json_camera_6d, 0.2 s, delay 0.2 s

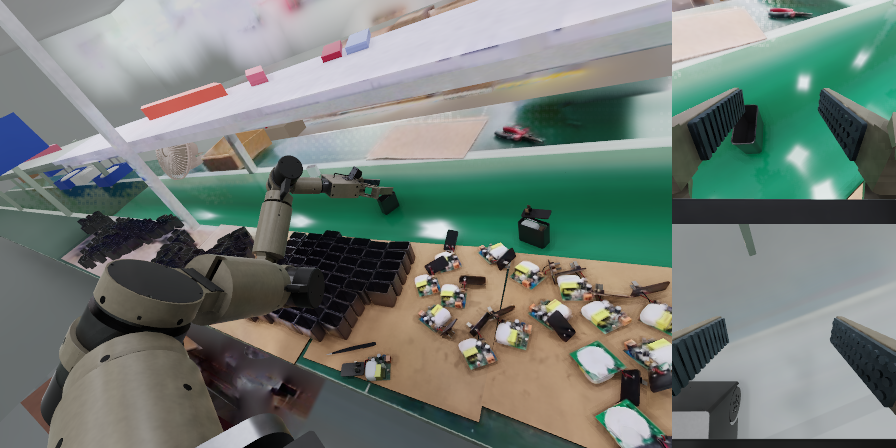R 718 623 161, 68 39 62, 57 26 -78, 76. L 137 -108 922, 90 -4 44, 41 41 -81, 60. Base. Head 55 50. Camera 619, -39 -72 -57
{"right": {"position": [0.718, 0.623, 0.161], "rotation": [0.466, -0.883, 0.049, 0.567, 0.256, -0.783], "gripper": 0.076}, "left": {"position": [0.137, -0.108, 0.922], "rotation": [0.147, -0.909, -0.389, 0.412, 0.414, -0.812], "gripper": 0.060}, "base": [0.000, 0.000, 0.000], "head": [0.961, 0.873]}

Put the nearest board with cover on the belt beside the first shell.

{"right": {"position": [0.718, 0.622, 0.162], "rotation": [0.466, -0.883, 0.049, 0.568, 0.256, -0.783], "gripper": 0.076}, "left": {"position": [0.133, -0.109, 0.894], "rotation": [0.164, -0.891, -0.423, 0.352, 0.453, -0.819], "gripper": 0.068}, "base": [0.000, 0.000, 0.000], "head": [0.959, 0.872]}
